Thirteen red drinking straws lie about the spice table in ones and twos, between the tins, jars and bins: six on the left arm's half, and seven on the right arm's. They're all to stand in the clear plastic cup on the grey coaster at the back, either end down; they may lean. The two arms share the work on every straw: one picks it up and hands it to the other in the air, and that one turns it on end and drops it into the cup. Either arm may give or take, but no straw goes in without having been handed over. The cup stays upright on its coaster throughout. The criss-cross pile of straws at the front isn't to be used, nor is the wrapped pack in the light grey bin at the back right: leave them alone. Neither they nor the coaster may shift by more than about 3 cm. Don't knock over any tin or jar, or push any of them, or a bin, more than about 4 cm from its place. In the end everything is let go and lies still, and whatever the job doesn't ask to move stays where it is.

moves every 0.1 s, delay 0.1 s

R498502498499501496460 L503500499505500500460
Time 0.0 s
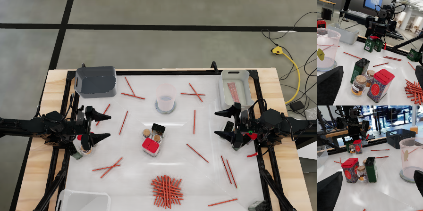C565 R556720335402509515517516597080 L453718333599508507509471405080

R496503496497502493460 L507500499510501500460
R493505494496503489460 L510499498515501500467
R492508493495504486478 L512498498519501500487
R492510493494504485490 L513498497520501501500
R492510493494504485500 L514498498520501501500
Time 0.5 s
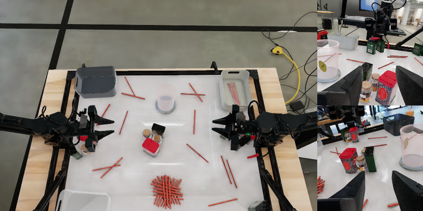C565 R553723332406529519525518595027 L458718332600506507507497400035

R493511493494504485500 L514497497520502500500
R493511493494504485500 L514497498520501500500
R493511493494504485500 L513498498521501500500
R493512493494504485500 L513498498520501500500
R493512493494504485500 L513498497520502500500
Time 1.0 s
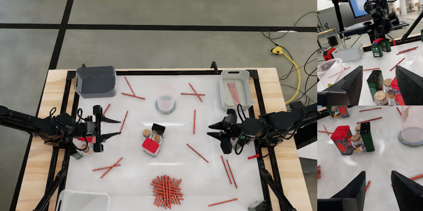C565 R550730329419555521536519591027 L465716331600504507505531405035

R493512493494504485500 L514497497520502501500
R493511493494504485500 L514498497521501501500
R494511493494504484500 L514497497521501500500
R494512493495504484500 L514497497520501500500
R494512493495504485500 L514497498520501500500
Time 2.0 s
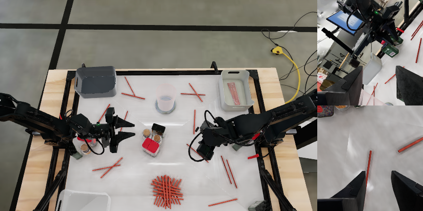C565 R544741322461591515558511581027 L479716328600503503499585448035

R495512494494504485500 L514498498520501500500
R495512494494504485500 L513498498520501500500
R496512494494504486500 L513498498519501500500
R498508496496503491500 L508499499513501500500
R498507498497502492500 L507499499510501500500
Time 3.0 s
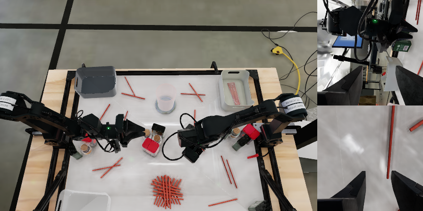C565 R542750319495600504567500574027 L488715325600503499497600491035

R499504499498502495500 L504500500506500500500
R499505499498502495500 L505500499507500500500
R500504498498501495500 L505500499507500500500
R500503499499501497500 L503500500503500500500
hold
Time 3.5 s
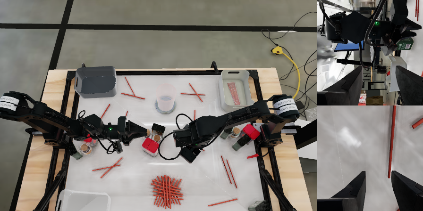C565 R542751318503600501568497573027 L490715325600503499497600501035

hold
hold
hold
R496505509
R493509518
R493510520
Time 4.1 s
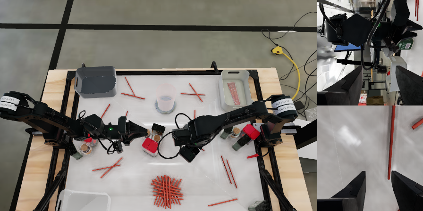C565 R540753322503600501569497572027 L490715325600503499497600500035

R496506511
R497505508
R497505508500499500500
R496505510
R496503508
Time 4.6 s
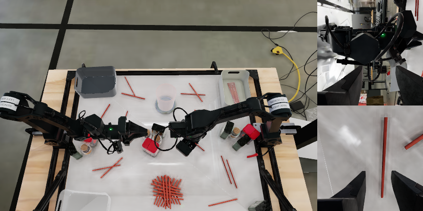C565 R539756326503600501568497573027 L490715325600503499497600500035

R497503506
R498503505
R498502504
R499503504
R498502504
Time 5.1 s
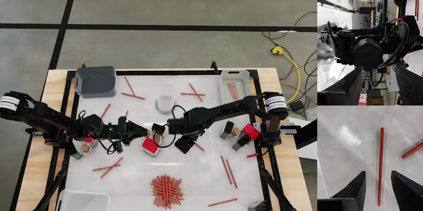C565 R537757329503600501568497573027 L490715325600503499497600500035

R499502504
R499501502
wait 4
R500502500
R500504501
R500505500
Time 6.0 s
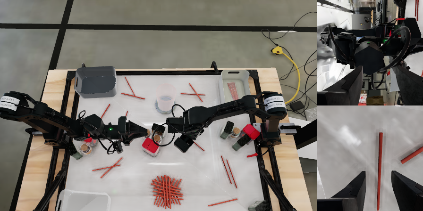C565 R537758330503600501568497573027 L490715325600503499497600500035

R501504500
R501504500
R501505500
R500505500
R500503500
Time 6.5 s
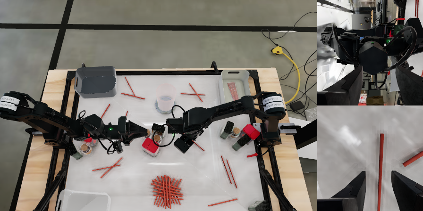C565 R537760330503600501568497573027 L490715325600503499497600500035

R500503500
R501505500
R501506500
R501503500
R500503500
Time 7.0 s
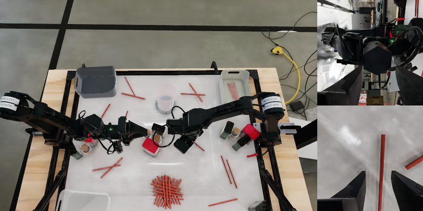C565 R537762330503600501568497573027 L490715325600503499497600500035

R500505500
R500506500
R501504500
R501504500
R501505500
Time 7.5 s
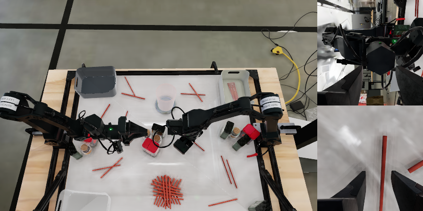C565 R537764330502600501568498573026 L490715325600503499497600500035

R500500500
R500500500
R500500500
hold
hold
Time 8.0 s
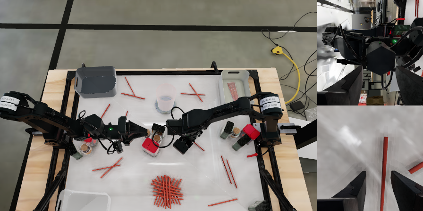C565 R536764330502600501568498573026 L490715325600503499497600500035

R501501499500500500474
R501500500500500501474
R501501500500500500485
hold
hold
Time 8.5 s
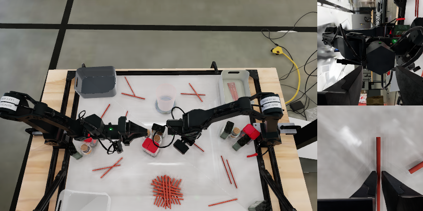C565 R536764330502600501568498573004 L490715325600503499497600500035

hold
R500492500 L502500501
R500484501 L504500503
R496472503499503504497 L508500504
R496465505497507506497 L510501505
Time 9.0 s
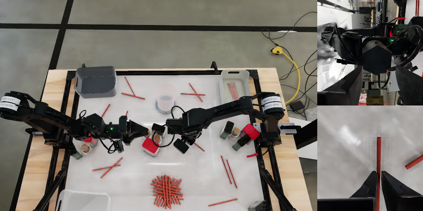C565 R537759331502600501569498573004 L491715326600503499497600500035

R497476503498506505497 L507499504
R496476504497508507497 L508500505
R495470508496511510497 L511501506
R495475508497509508497 L508500505
R495475507496509508497 L509499505
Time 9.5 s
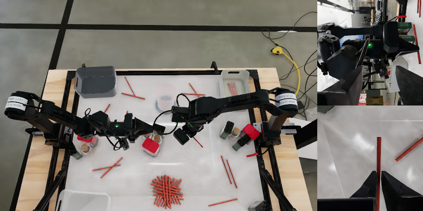C565 R534746334489599496579511560004 L495715329600503499497600500035

R495470509496511510497 L512501507
R495475508497510508497 L510500506
R495476509497510508497 L510500506
R493471513496511510497 L514500508
R494475510496509508497 L511500506
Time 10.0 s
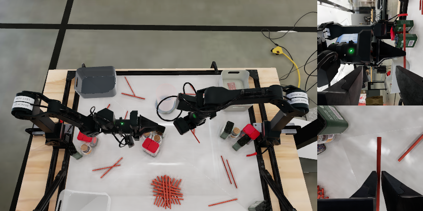C565 R532733338474596495585526545004 L501716332600503499497600499035

R494476511496509508497 L512501507
R492471513496511510497 L515501508
R493476512497509508497 L513500507
R492477513497509508497 L513500507
R490476518496511509497 L516500510
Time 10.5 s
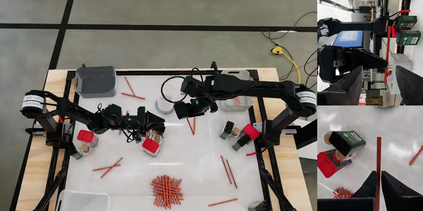C565 R529723344461592494587539530004 L507717335600503499497600499035

R492478516497509509497 L514499508
R492482515496510509497 L514493508
R491483517495512511497 L517487509
R487482518495515512497 L519483510
R486483514495514512497 L518485508
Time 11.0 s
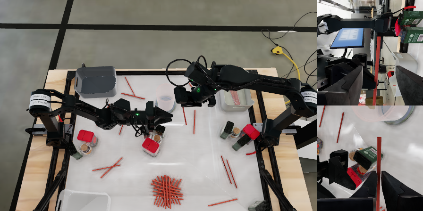C565 R523714353445583498583555508004 L516713340600503499497600499035

R487487507496509508497 L515488504
R489488504498505505497 L513491501
R494493501 L507494500
R498497500 L502498500
hold
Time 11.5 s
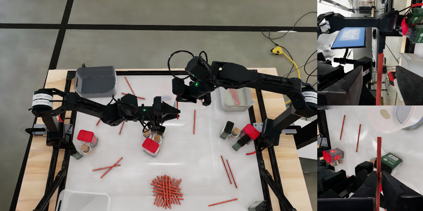C565 R519710355438578501578562498004 L521709341600503499497600499035

hold
hold
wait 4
L500501500501500500465
L500501500501500500465
L500499500500500500478
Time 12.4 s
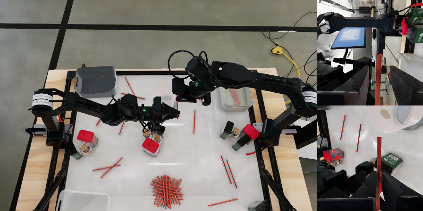C565 R519709355438578501578562498004 L521709341600503499497600500006

L500501499500501501494
L500500500500500500495
L501500501500500500495
hold
hold
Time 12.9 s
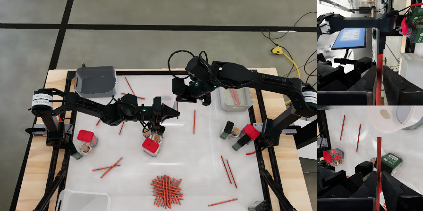C565 R519709355438578501578562498004 L521709341600503499497600500006

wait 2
R503497500500500500523
R507494501500500500523
R515496503500501498517 L497500502497500500495
R521503505499501495500 L495498504494500499495
R522514507499501491500 L491499510487501499495
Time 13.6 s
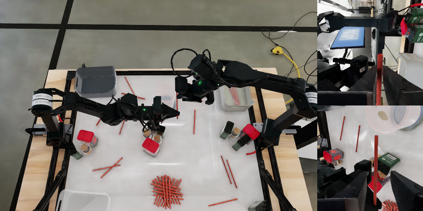C565 R524708356440580502580560497025 L520709342600504498496600496006

R521522509499501489500 L487498517482502499495
R518527510499502489500 L486498521479502499495
R516529510499502489500 L488499522479502498495
R514530508499502489500 L490500522479502498495
R512530508500502489500 L490502523479502499495
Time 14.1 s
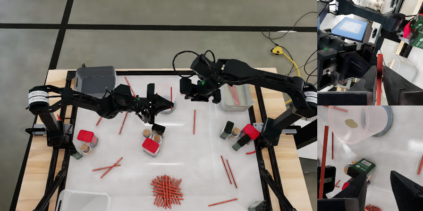C565 R532718360453588501588547495025 L515708351600500496498594465006

R510531509500502489500 L491502524479502499495
R509532509499502488500 L491503524480502499495
R508531509499502488500 L492503523480502499495
R507532508499501489500 L493504524479502499495
R506532508499501489500 L494504523479502498495
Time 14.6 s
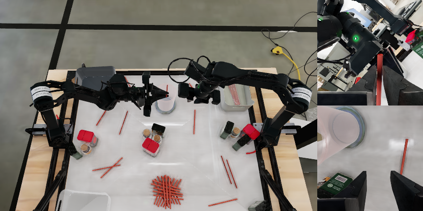C565 R537735364473596501596527492025 L510710364600497495499573431006

R506532507499502489500 L494504523479502498495
R505531507499502489500 L495505524479502499495
R505531507499502489500 L496505525479502499495
R504531506499502489500 L497506523480502498495
R505529504499502490500 L497506521482501498495
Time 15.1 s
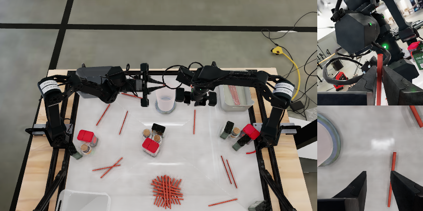C565 R539749367490599500599510490025 L508712376600492495499546411006

R503519503500501493500 L498504514487501499495
R505520502500501494500 L499505512489501499495
R506522501499501493500 L500506513489501499495
R507521500498501493500 L500505513490501499495
R500500500500500500500 L500500500500500500495
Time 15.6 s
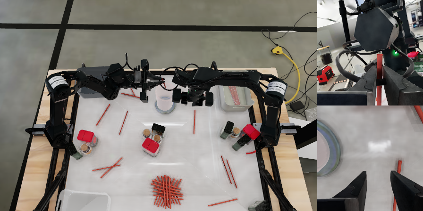C565 R537752369491600502599509490025 L508715382599489494497523403006

R500500500500500500500 L500500500500500500495
R506510500498501496500 L500502501
R504505500499501497500 L500500503
R506503498499501497500
R506504499499501497500
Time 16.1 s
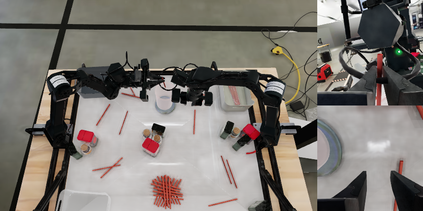C565 R536752369492600502599508490025 L508715383599489495497521402006

R505503498499500497500
R504503499
R504502499
R504502499
R503501499
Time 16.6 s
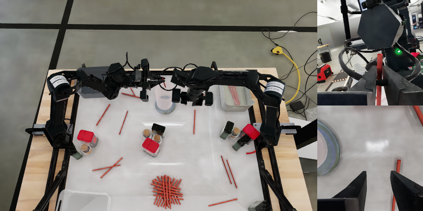C565 R537751369494600502599506490025 L508715383599489495497521402006

R503500500
R503501499
R503502499
R502502500
R502502500
R503496497 L500501499
R504489495 L501501497498500500495
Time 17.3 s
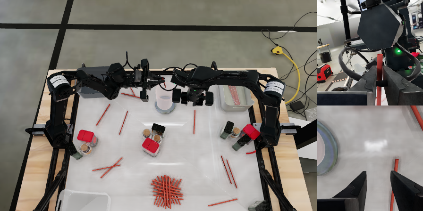C565 R538751369496600501599504490025 L508715383599489495497521402006

R506493488 L502502496497500500495
R507500483500501499500 L504503493496500500495
R509510482499501498500 L504503493496500500495
R508514484499501498500 L503504494496500500495
R507517486499501497500 L503504493496501500495
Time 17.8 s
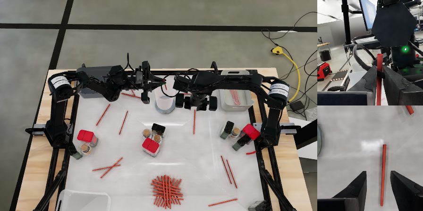C565 R542752362499600500599501488025 L509716381599489496498517401006

R504518488 L503504494496501500495
R503512493500501498500 L502502496
R502511495 L502502497498500500495
R501510496 L502503497
R502511496499500499500 L501503497498500500495
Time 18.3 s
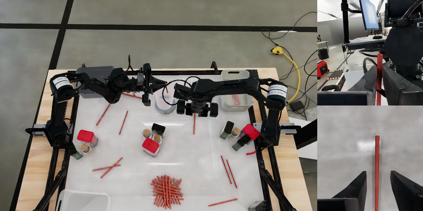C565 R544759357503600500599497487025 L510717379599488496497512401006

R500509497 L501504497
R500505498 L501501498498500500495
R500504499 L501501499
R500504499 L501502498
R500505499 L500502498
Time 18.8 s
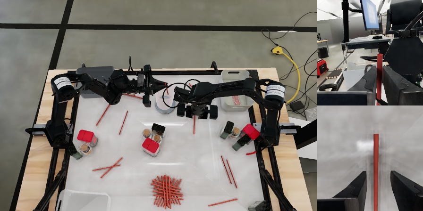C565 R545762357504600499599496487025 L511717378599488497498510401006

R500504500 L500503498499500500495
R499505500 L501503499
R499505499 L501502499498500500495
R500503499 L501502499
R501502499
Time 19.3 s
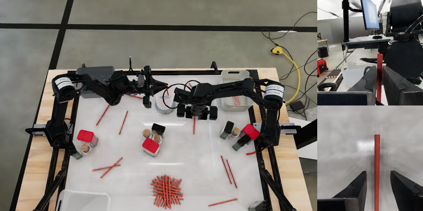C565 R545764357503600500599497487025 L511718377599488497498509400005

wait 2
R500502499
R501502499
R501502499
R501502499
R500502499500500499475 L500499499500501500529
R501502499500500499475 L500500500500500500529
R501502499499501499486 L500501500500500500523
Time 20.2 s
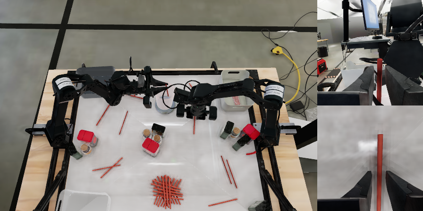C565 R543764357502600500599498487004 L511718377599488497498508400029

R502502499 L500500500500500500505
R502502499
R502502499
R502502499
R502496499 L499499496506500500500
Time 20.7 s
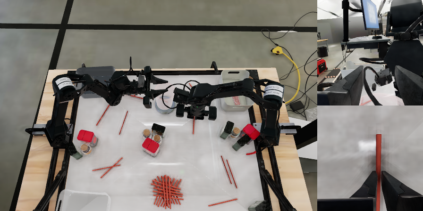C565 R543764357502600500599498487004 L511718377599488497498508400034

R502490499 L500498492513499501500
R499481499500499502497 L501499488518498502500
R496474500501499506497 L501499485520498502500
R494470500501498510497 L500499483521498501500
R494470500501498511497 L500499482521498501500
